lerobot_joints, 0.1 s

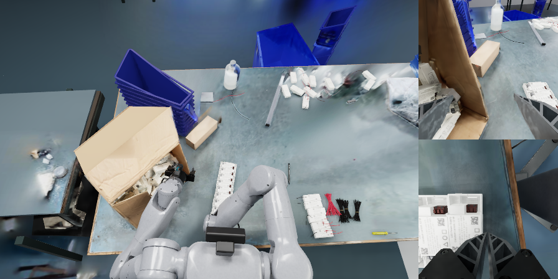R joints 5 -96 -49 -113 -57 -30 32, 174 23 26, -1 0 -100, -99 14 1, 0. L joints 96 -56 -82 -127 -51 52 28, 459 191 210, 82 -13 -56, -16 -99 -1, 78. Camera -85 33 1358, 53 3 -85, 5 -100 -1
{"right_j1.pos": 4.7, "right_j2.pos": -96.2, "right_j3.pos": -49.3, "right_j4.pos": -113.2, "right_j5.pos": -57.1, "right_j6.pos": -29.5, "right_j7.pos": 31.8, "right_grip.pos": 0, "left_j1.pos": 96.3, "left_j2.pos": -55.6, "left_j3.pos": -81.5, "left_j4.pos": -127.0, "left_j5.pos": -50.6, "left_j6.pos": 51.7, "left_j7.pos": 27.6, "left_grip.pos": 100}

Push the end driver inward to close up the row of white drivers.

{"right_j1.pos": 4.9, "right_j2.pos": -96.2, "right_j3.pos": -49.3, "right_j4.pos": -113.0, "right_j5.pos": -57.0, "right_j6.pos": -29.6, "right_j7.pos": 31.9, "right_grip.pos": 0, "left_j1.pos": 96.3, "left_j2.pos": -55.6, "left_j3.pos": -81.5, "left_j4.pos": -127.0, "left_j5.pos": -50.6, "left_j6.pos": 51.7, "left_j7.pos": 27.6, "left_grip.pos": 100}
